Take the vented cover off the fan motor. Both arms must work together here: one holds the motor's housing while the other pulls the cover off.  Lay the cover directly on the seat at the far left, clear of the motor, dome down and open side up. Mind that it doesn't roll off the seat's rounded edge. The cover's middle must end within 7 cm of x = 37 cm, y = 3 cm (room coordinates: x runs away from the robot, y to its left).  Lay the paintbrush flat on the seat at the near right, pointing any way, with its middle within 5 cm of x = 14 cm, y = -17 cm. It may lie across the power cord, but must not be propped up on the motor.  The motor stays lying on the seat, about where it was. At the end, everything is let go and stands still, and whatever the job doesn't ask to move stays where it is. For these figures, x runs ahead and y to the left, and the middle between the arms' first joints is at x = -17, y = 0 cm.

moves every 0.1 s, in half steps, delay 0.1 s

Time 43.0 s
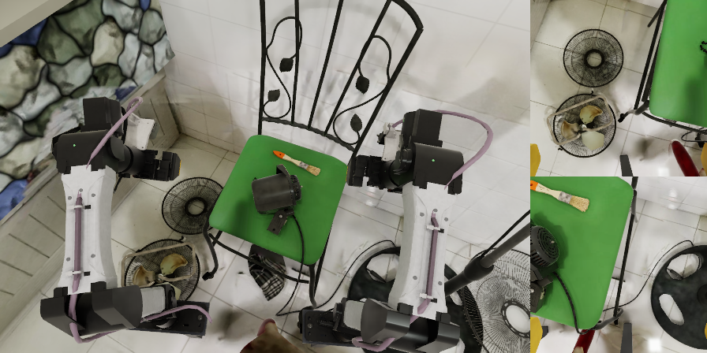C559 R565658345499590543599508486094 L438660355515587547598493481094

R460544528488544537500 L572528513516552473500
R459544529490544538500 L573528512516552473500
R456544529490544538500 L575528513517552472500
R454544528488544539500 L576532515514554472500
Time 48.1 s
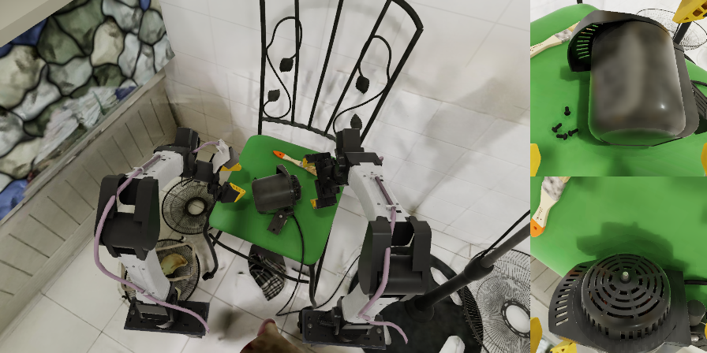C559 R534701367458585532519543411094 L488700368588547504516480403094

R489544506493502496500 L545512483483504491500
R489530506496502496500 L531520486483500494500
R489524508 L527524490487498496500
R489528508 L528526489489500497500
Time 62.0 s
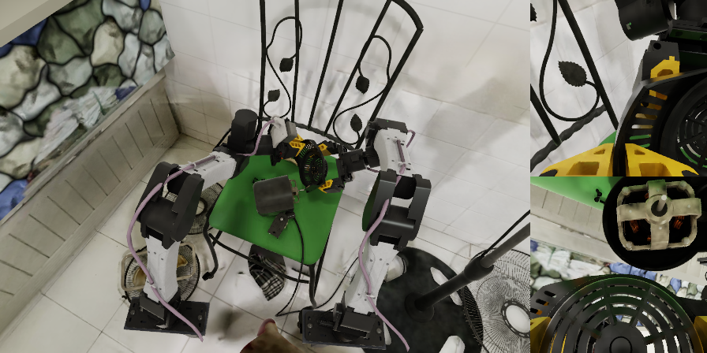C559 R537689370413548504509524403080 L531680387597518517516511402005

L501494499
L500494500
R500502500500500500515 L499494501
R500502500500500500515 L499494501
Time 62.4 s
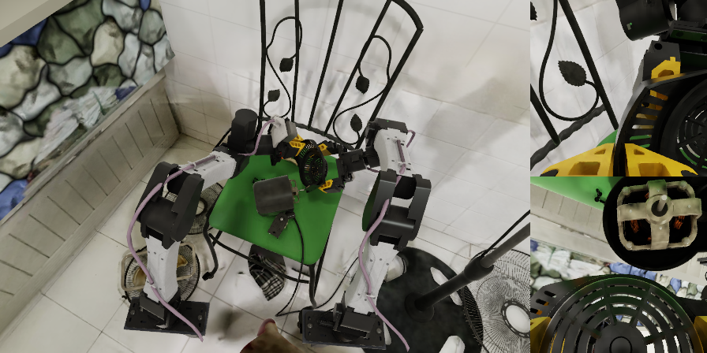C559 R537689370413548504509524403081 L531680387597518517516511402004

R507502501513492493511 L480490497499494504496
R516504502526484486500 L463486494490486507496
R521508507537478481500 L449478491487480510497
R525514509540474475500 L438476494486476511497
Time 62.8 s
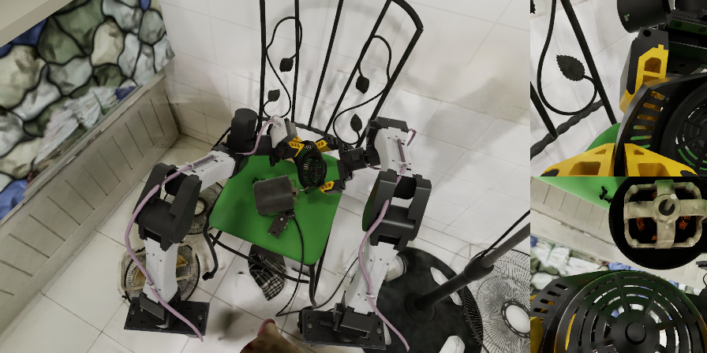C559 R537688371413550505513533406093 L528679386596522519518508402004

R525520512543472472500 L434486498483474511497
R524524516544470471500 L432498499481472513497
R521528519541468471460 L432504502479472513497
R518530521543466469460 L432504505479472513497
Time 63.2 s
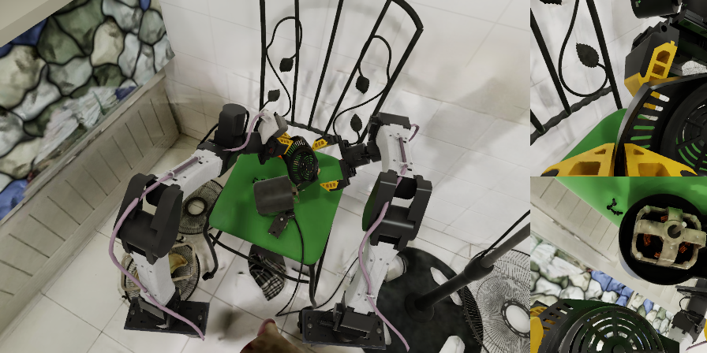C559 R539688373417556506526547416083 L520675385592529527527502404004

R515532521543464469471 L432504508479472513497
R510532521540462469490 L432504508479472513497
R504530521540460469495 L433502512480472511497
R504530521540460469500 L435496516483472511497
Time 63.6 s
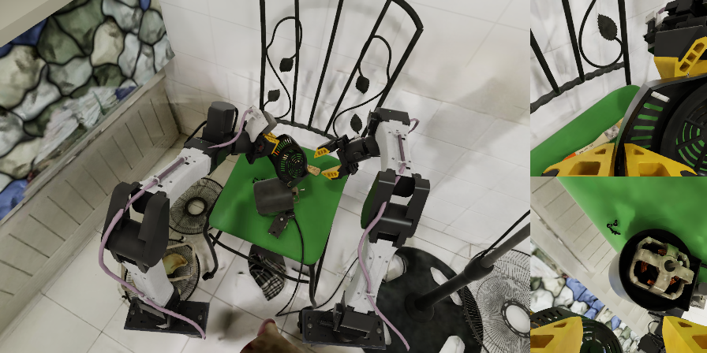C559 R541690376423564506544559432045 L511676385585540534539494408004

R505530523540460469500 L436490523484472510497
R505530523538458468500 L439484529486472508497
R505530523537458469500 L440484533487472510497
R505530523536456468500 L440490533487474510497
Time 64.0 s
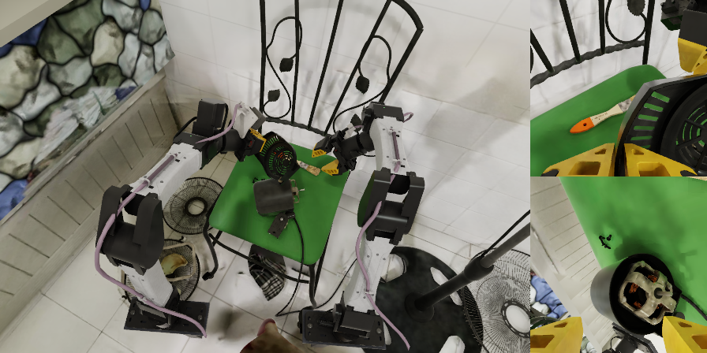C559 R541693380431572506563564457045 L501677389577551540552487416004

R505530523536456468500 L444496538484474510497
R504530524536456468500 L444508540483474511497
R504530524533454468500 L450522546480472511497
R504530524533454468500 L451540548477472511497
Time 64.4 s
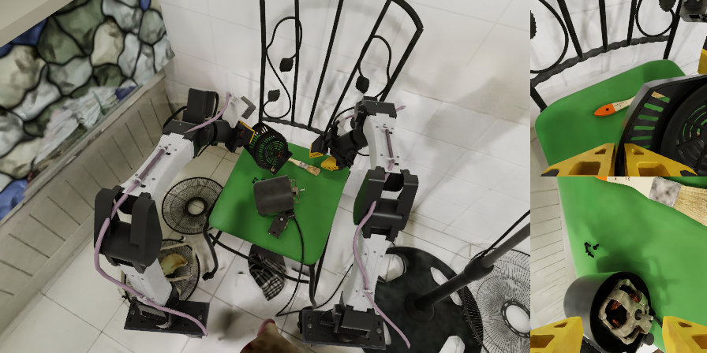C559 R540695383438578506576562479045 L494673393570556545561486422004

R504530524530454468500 L454550550474472514497
R505528523530452468500 L454550550474472514497
R505528526530452468500 L457548553476472513497
R505528523527452468500 L459550552477470511497
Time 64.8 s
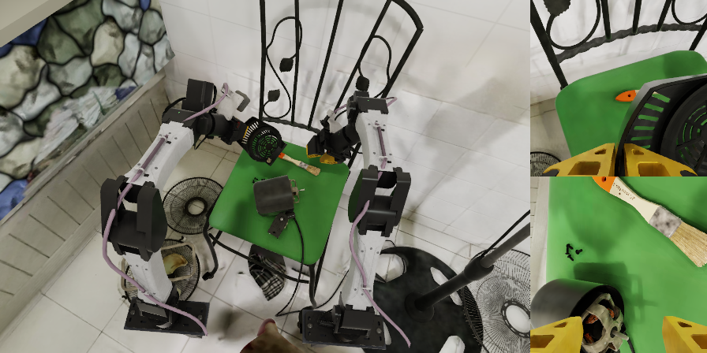C559 R540697386446584506584554505045 L488677399560566545571483431004

R505528523526450466500 L460554551476470513497
R504528524526450466500 L463558548476470513497
R504530521523450466500 L464562549476470513497
R504530518522450468500 L466564548476470513497
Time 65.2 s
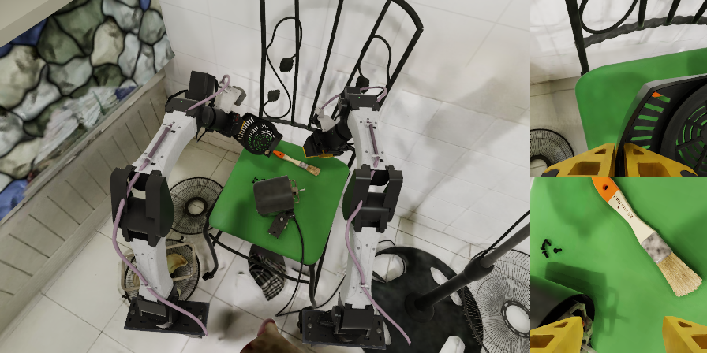C559 R539700390455589506586541531045 L484682406551573545579481442004

R504528518519448468500 L467566546474470514497
R504528518519448468500 L467568544474470514497
R504528518517448466500 L470570541477468514497
R503528517516448468500 L474572537477470514497
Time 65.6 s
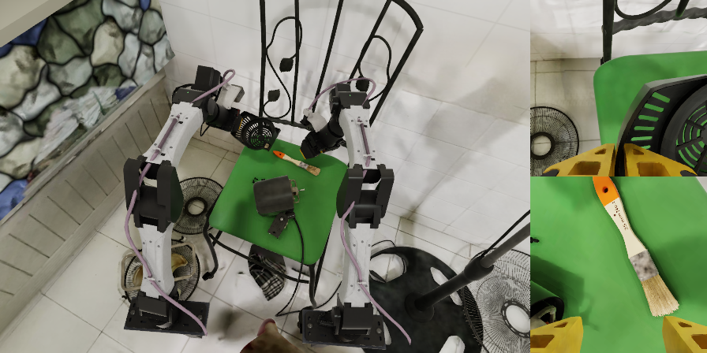C559 R538702394464593507579527555045 L481688413540581542587481454004

R506524511512462475500 L479560524482476510497
R507524510509464475500 L486558520483478508497
R507522510507466476500 L489556514483480508497
R506522511507468476500 L490556515484480510497
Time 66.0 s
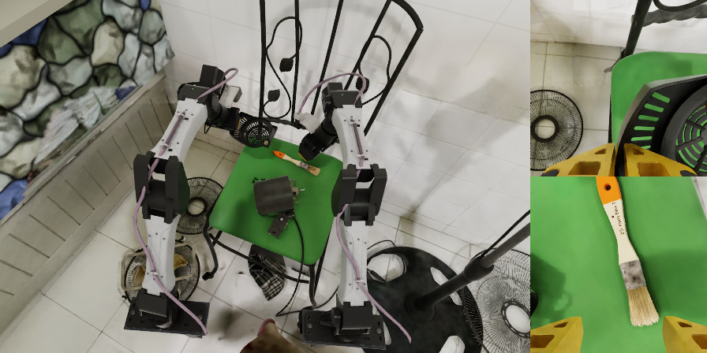C559 R538704396472596507569515571045 L479694417532586540592483464004

R504522507506474480500 L490554510486484508497
R504518504504478482500 L491552506486486508497
R506518503503478483500 L494548503487488507497
R504518504503478483500 L499548504487488507497
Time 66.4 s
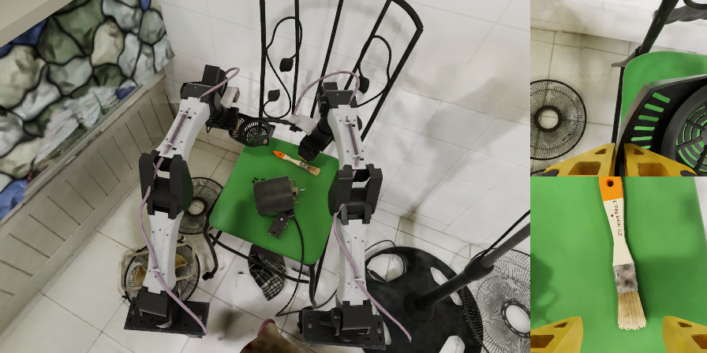C559 R537706397477597507560509579045 L477698419526588539594484471004

R501520504503478483500 L500552500486488506497
R501520504503480483500 L501554501486488506497
R503518503503482483500 L501550499486490506497
R504516501500486486500 L501544499489492506497
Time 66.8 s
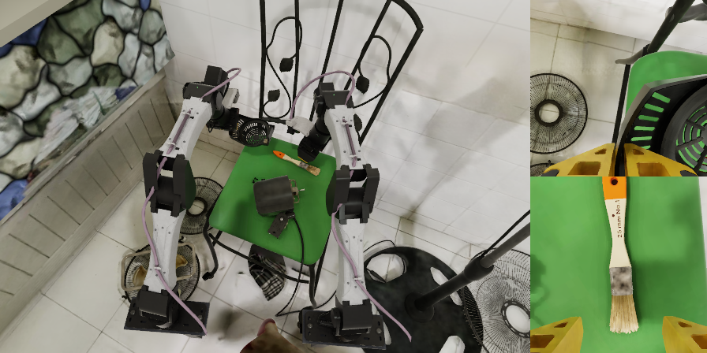C559 R537707397480598506552505585045 L476701420523590536596485476004

R506514500500490489500 L503538497490494504497
R506514503500494489500 L501534496493496504497
R506512500499496490500 L501534496493496504497
R504512499499496490500 L503534494491496503497
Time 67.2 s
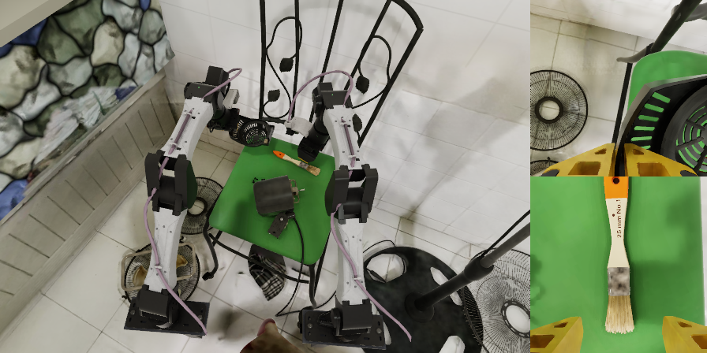C559 R537707398482598507550504586045 L476701420522591536596485477004

R503512500500496492500 L503534494491496503497
R504512499500496492500 L503534494491498503497
R504512496497498491500 L503534494491498503497
R504514496497498491500 L504534496491498503497
R503512497497498491500 L504534496493498504497
R503512497497498491500 L504534496491498503497
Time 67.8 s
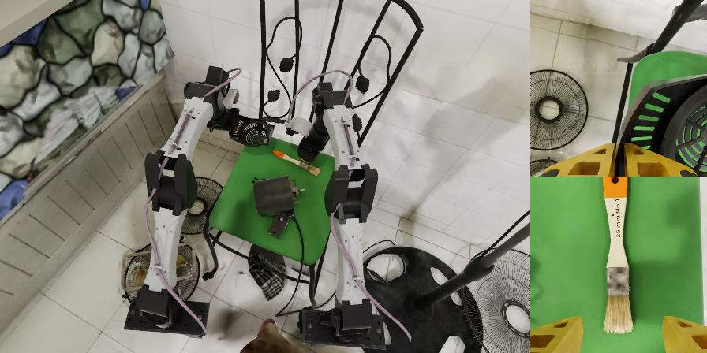C559 R537707398482598507550503586045 L476701420522591536596486478004

R504512499500498492500 L503536494491498503497
R503512500500498492500 L503534494491498503497
R504514496497498491500 L503536494491498503497
R504510496497498491500 L503536494491498503497
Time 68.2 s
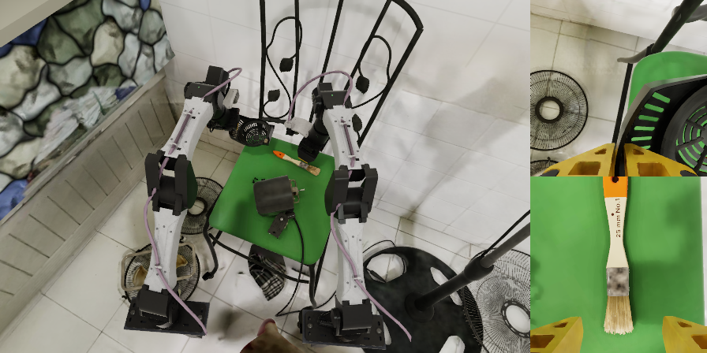C559 R537708398482598506550504586045 L476701420522591536596486478004

R503510497497498491500 L503536494491498503497
R504508499500498492500 L503536494491498503497
R503510500500498492500 L503536494491498503497
R503510497497498491500 L503534494491498503497
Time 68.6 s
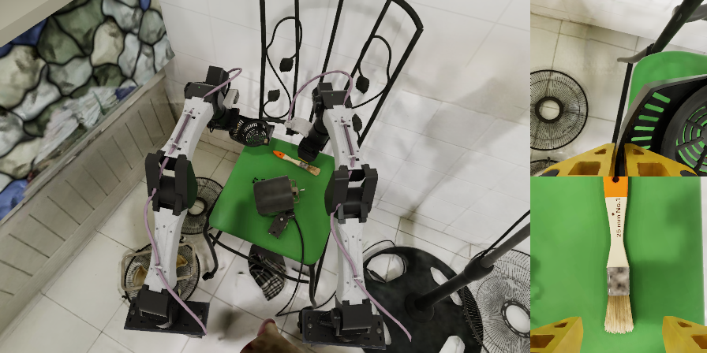C559 R537708398482598506550504586045 L476702420522591536596486478004

R503512497497498491500 L501526496494498503497
R503510500500498492500 L500514497
R503512500500498492500 L499506496
R504512496497498491500 L499506496
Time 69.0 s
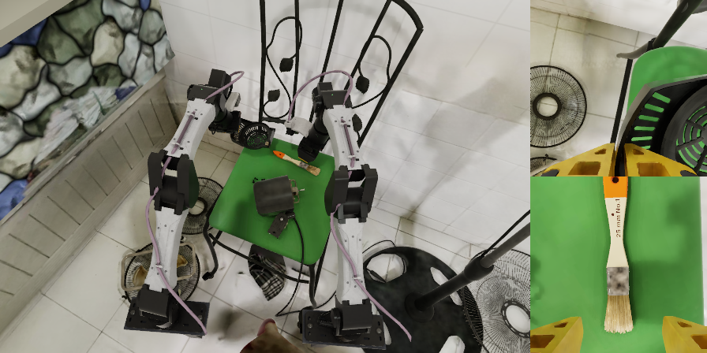C559 R537707398482598506550504586045 L477705420521592534597485478004

R504512496497498491500 L499506496
R503512497499498493500 L499504496
R504512499499498493500 L500504497
R504512496497498491500 L500504497
R503512497497498491500
R503512497497498491500
R503512500500498492500
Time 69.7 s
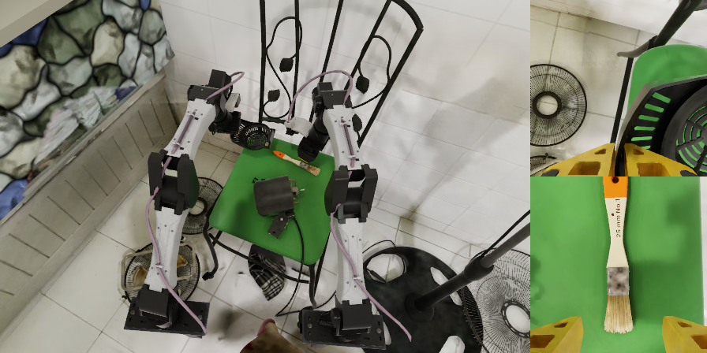C559 R537707398482598506550504586045 L477705420521592533597486479004

R503512500500498492500
R504514496497498491500
R504514496497498491500 L499496499
R504512496497498491500 L499494501
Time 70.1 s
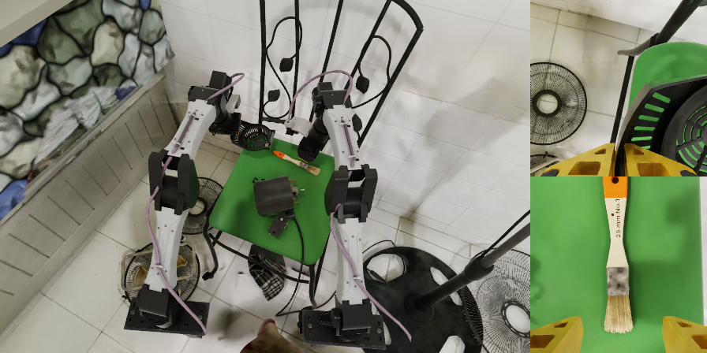C559 R537707398482598506550504586045 L477706419521592533597486479004

R504512496497498491500 L499492501
R503512497499498493500 L499490501
R504512499499498493500 L499490501
R500540494499498490500 L499492501
R496560493500500489500 L499490501
R496552484499500487500 L499490501
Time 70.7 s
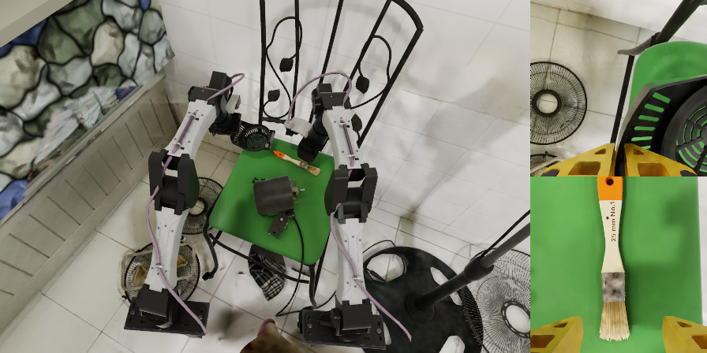C559 R537712398482598507550503587045 L477707419521592533597486479004

R497524486503500489500 L500490500
R503500497509502492500 L499490501
R506496500509502492500 L499490501
R506494497506502492500 L499490501
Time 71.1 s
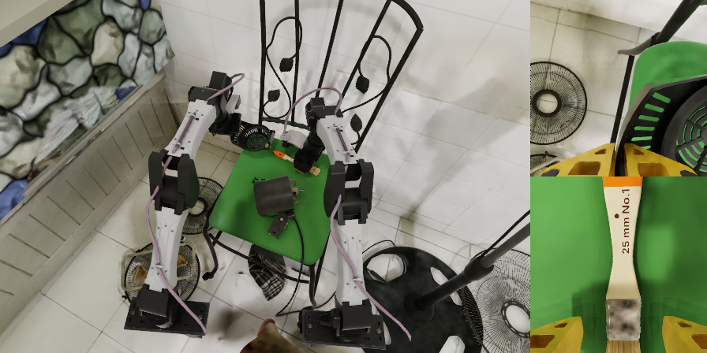C559 R535722397484599504549504587045 L477707419521592533597486479004

R507498496506502492500 L499490501
R506498497506502492500 L499490501
R506496497504500493500 L499490501
R506490497506500492500 L499490501
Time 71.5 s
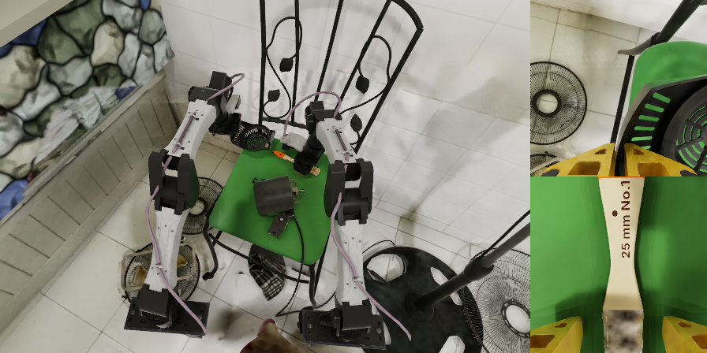C559 R535725397484599504550504587045 L477707419521592533597486479004

R501494499503500494500 L499490501
R499500499501498496500 L499490501
R497502500 L499492501
L500490500
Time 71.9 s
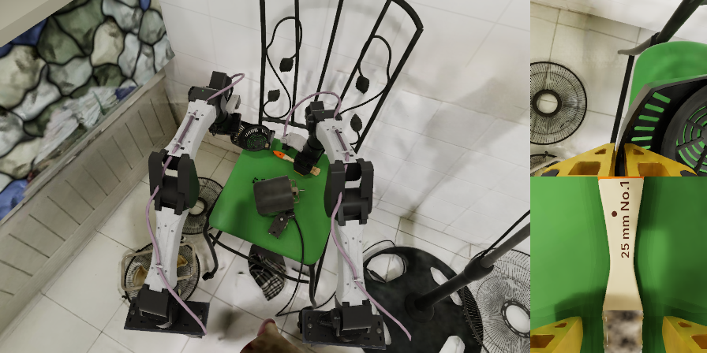C559 R535725397484599505550504587045 L477707419521592533597486479004

L499492501
L499492501
L499492501
L499492501
L499490501
L499492501
L499492501
R504502496 L499492501
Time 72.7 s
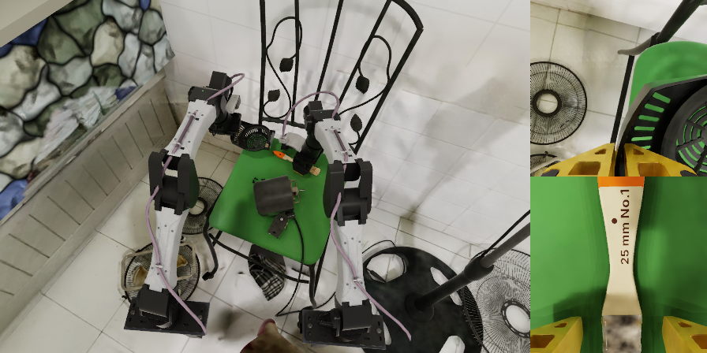C559 R535725397485599506549502587045 L477707419521592533597486479004

R504502496 L500492500
R503502494 L499492501
R504502496 L499492501
R504502496 L500492500
R503510489494500500466 L500484503
R504518482492500500466 L500476506504500499497
R507518485493500499484 L501476507
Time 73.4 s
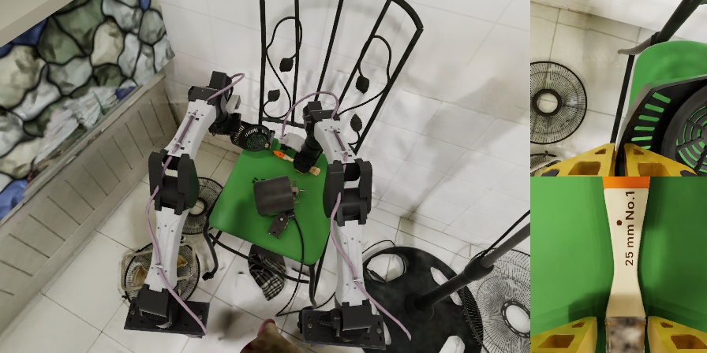C559 R534725397485599506549502587022 L477706419521592533597486479004

R510518487493502499500 L500486506
R510516487493502499500 L499488504
R510514487493502499500 L499490504
R531494483496514499506 L499490504
R551474478497528497500 L499490504
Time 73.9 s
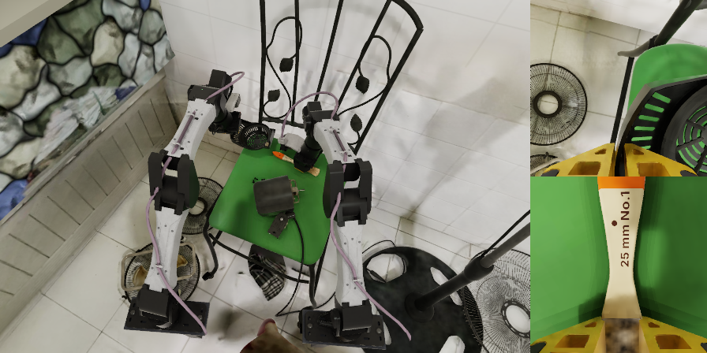C559 R534725396485599506549502587015 L477705419521592533597486479004

R561462477499534496500 L499490504
R568452467501544496500 L500490503
R571444458506554497500 L499490504
R563442444506560497500 L499490504
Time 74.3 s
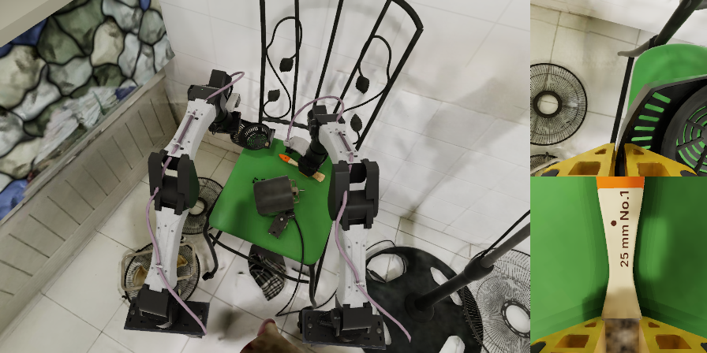C559 R539724390488599505560504580015 L477705419521592533597486479004

R554446438507564499500 L499490504
R546458430504566499500 L499488504
R542470425503566500500 L499488504
R539478425503568500500 L520496495
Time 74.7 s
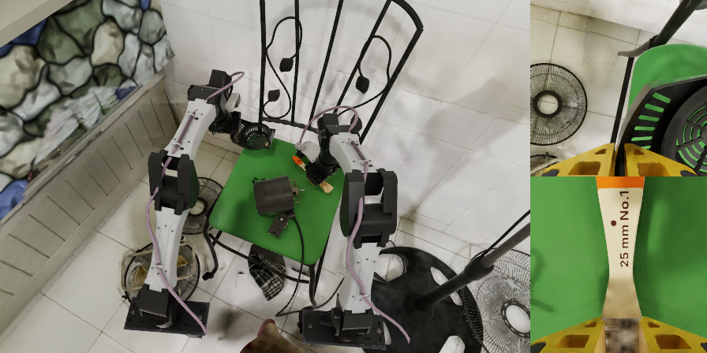C559 R544718379491599510579501561015 L477705419521592533597486479004

R536482425503568500500 L538504485506500500497
R526486424503566500500 L544520479
R518490424504564499500 L540520475
R512496424504566499500 L521508487
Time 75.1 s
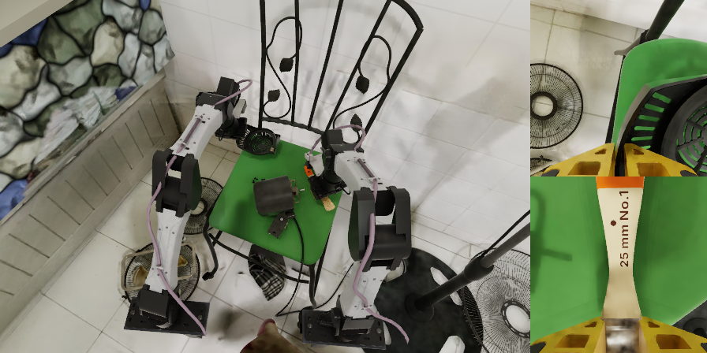C559 R547718365495599512593501536015 L483711418521592533597486478004

R509502427504566499500 L506500494
R501512435504564499500 L496502499501496499497
R499516445503560500500 L496502499
R500514460503550500500 L497500500500498500497
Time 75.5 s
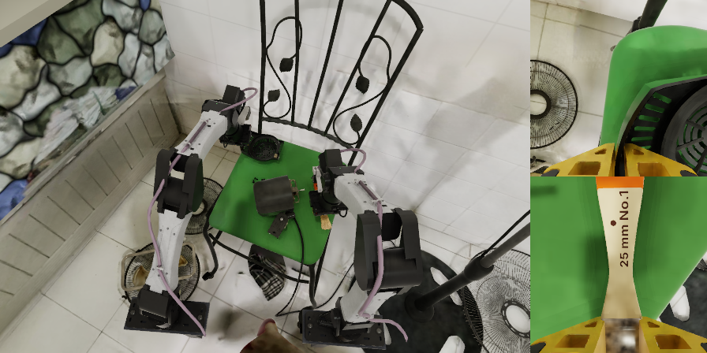C559 R546720352499599514600500508015 L484716416521592533597486478004

R500516477501538499500 L497496497
R500516489503528497500 L497492500
R499516493500522497500 L497492500
R500516492497518497500 L497490500
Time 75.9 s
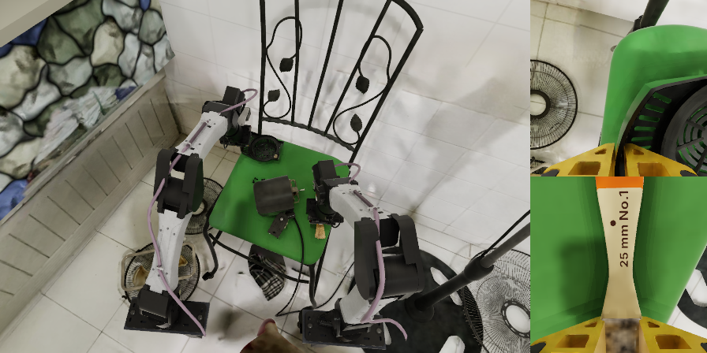C559 R544724347501599514600500492015 L484717416520592533597486479004

R503516494499516496500 L497490500
R506514494497512497500 L497492500
R506508500499510499500 L497492500
R504504504499508499500 L497490500
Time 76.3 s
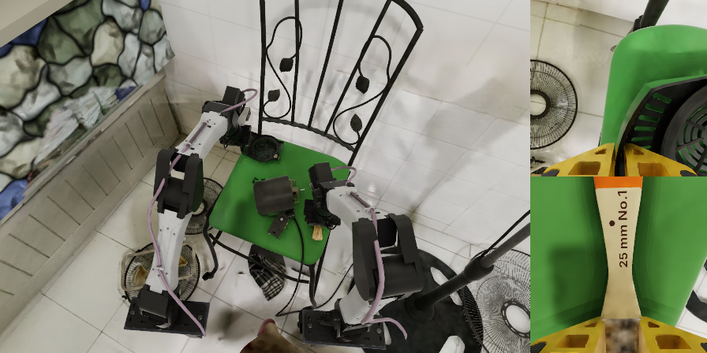C559 R543725347502599515599500487015 L484717416520592533597486479004

R503500509500506500500 L497490500
R501498513 L497492500
R501498513 L497490500
R501498513 L497490500
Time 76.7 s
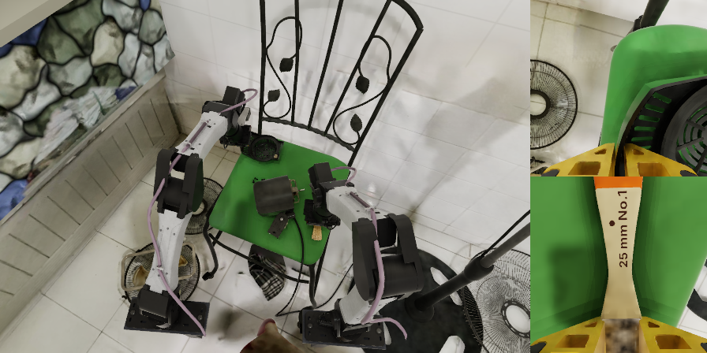C559 R543725347502599515599500486015 L484717416520592533597486479004

R503498511 L497492500
R503498511 L497492500
R503498511 L497492500
R503498511 L497490500
R503498511 L497492500
R503498511 L497492500
R503496509 L497492500
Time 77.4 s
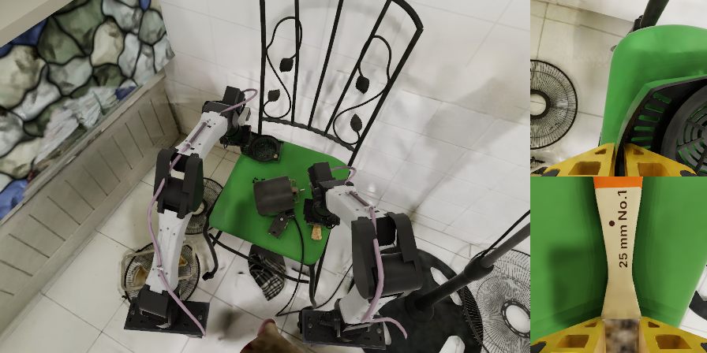C559 R543725348502599514599500485015 L484717416520592533597486479004

R503496506 L497492500
R503496503 L497490500
R503496503 L497490500
R503496503 L497490500
R503496503 L497492500
R504496501 L497490500
R504496501 L497490500
R504496501 L497490500
R504496501 L497492500
R504496501 L497490500
R503496503 L497490500
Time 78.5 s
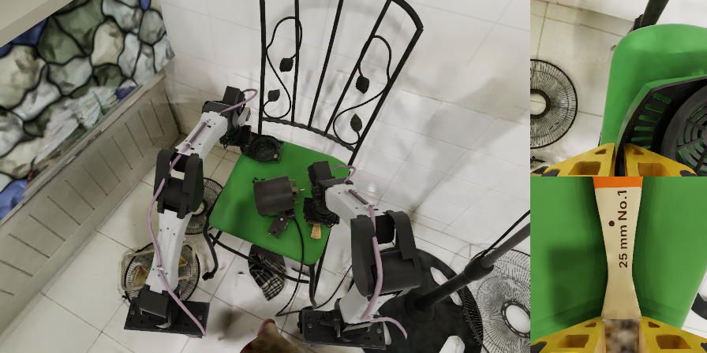C559 R543725348502599514599500485016 L484717416520592533597486479004

R501496501 L497490500
L499490501
L499490501
L499490501
L499490501
R501498501501500501523 L499490501501500499527
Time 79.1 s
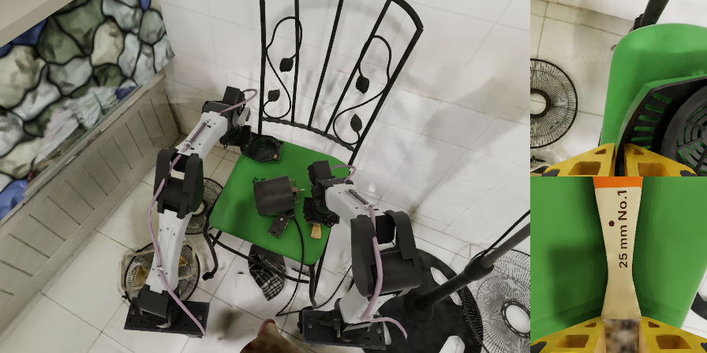C559 R543725348502599514599500485016 L484717416520592532597486479004

R501498501501500501523 L499490501501500499527
R500498500501500501513 L499490501501500499517
L499490501
L499490501
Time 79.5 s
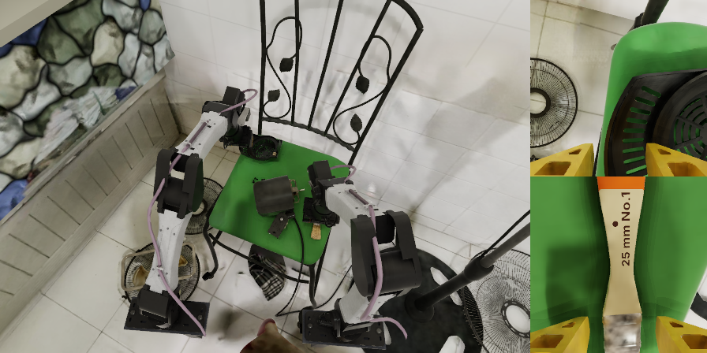C559 R543725348502599514599500485037 L484717416520592532597486479029

L499490501
R500468500 L499448496
R501438499 L499404487
R500404503 L502364479510500499500
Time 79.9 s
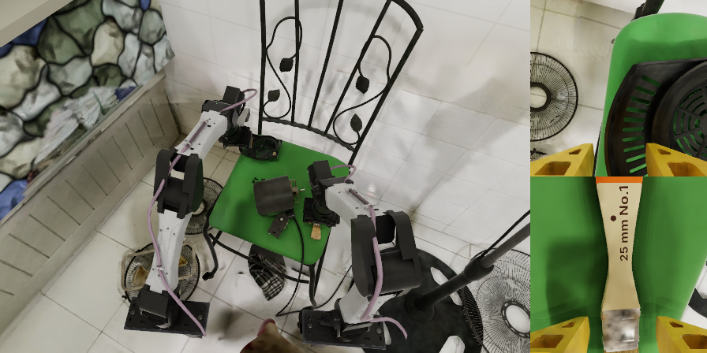C559 R543724347503599512599499485037 L484715414519594529597487479029

R501386510511500503500 L502346467516500496500
R503390506511500503500 L506364441513500496500
R504402499508500503500 L512394421511500497500
R504440499506500503500 L510458436
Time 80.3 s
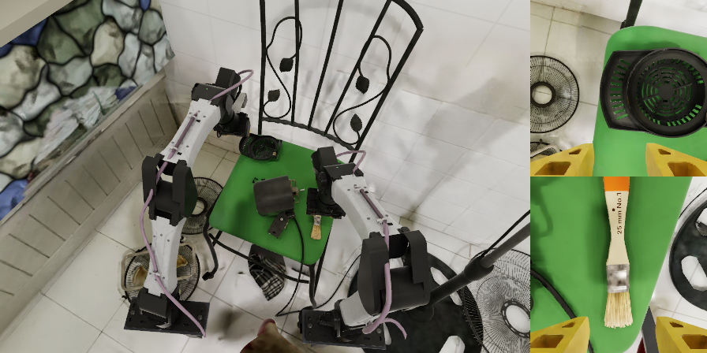C559 R543707346503599513599499485037 L483691407521591535597486479029

R503470503 L507510468494500503500
R501490501 L501544496490498504500
R501494499 L497550500489498506500
R501494499 L497550500489500506500
